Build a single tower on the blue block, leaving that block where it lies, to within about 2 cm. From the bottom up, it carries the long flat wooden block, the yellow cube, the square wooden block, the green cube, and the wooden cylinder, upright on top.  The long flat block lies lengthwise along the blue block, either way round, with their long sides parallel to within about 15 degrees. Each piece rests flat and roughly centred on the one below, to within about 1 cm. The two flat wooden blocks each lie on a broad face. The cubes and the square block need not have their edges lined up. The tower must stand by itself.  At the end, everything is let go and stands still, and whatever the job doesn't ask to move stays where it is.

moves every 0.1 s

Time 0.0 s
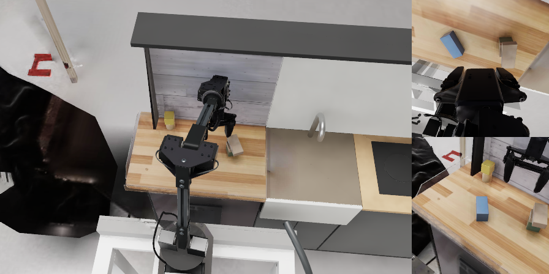C559 R508718385498597475403492479051

R510499500505498499500
R521494504512497498500
R527497506517495498500
R534498508521496499500
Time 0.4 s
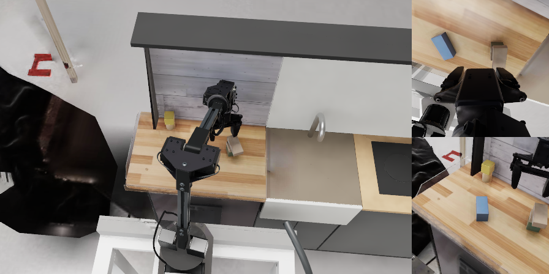C559 R514719386500599488405496470051

R528513505515498500500
R522527503508499501500
R511525503504500501500
R505519503
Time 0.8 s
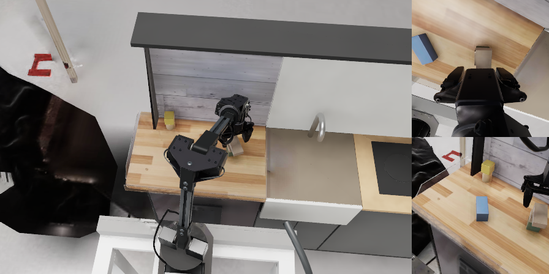C559 R520728386500600497405499468051

R502504506503500499500
R501492508504499498500
R501491508504500498500
R502494506504500499500
R502496506503500499500
R502496506503500499500
R502496506503500500500
R502496506503500499500
R502495506503500499500
R502495505503500499500
R502496506504500499500
R502496506503500500500
R503495506503501499500
R503496506503500499500
R502496506503500500500
R502496505503500499500
R502496505503500499500
R502495506503500499500
R502495506503500499500
R502495506504500499500
R503495506504500499500
R502496506503500499500
R502495506503501499500
R502495506503500499500
R503496506503500499500
R502496506503500500500
R502496506503500499500
R503504504503502499500
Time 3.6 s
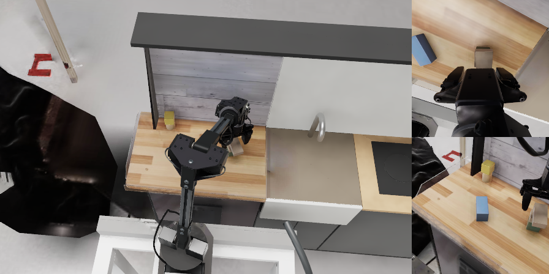C559 R520729386500600497405499468051

R505511502502503500500
R506512504503503500500
R505511507504502499500
R504508506503501499500
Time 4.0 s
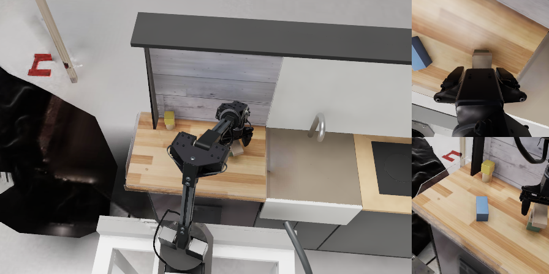C559 R521733386500600498405499468051

R503504505
R502499507503500499467
R500495508503499499467
R501495507504500499481
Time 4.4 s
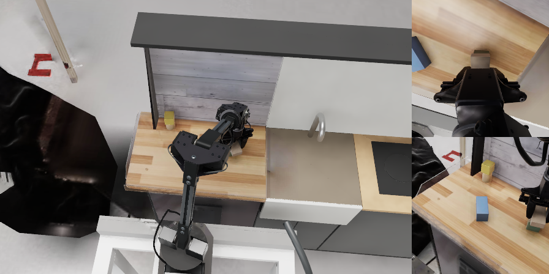C559 R521734386500600498405499468028

R502496506503500499491
R502496506503500499491
R502496506503500499491
R503496506503500499490
R502496506503501500490
R502496506503501499490
R503496506503500499490
R502496506503500499490
R502496506503500499490
R502496506503500499490
R502496506503501499490
R503496506504501500490
R503496506504501500490
R503496506503500499490
R502496506503500499490
R501496507503500499490
R502496506503500499490
R502496506503500499490
R503496506503501499490
R503496507504501499490
R502496506503500499490
R502496506503500499490
R502496506503501499490
R503496507504501499490
R502492504502500500490
R501488502501500500490
R497485504502498499490
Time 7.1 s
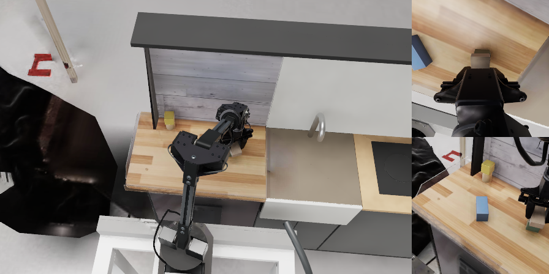C559 R521734385499600496405498468028

R493483505502497499490
R480485504504495499490
R467491502505492499490
R455493499505489499490
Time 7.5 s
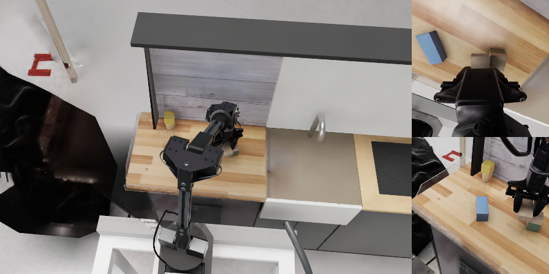C559 R512731383499600495408497461028

R448493500506486499490
R449494500506486499490
R452495501506487499490
R465503502504491500490
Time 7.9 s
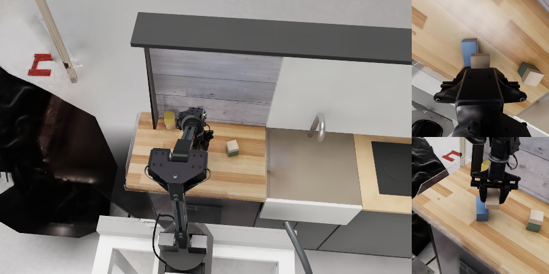C559 R493732380501600497416499446028

R476510503503493500490
R488511504503497500490
R495509505503499500490
R500504506
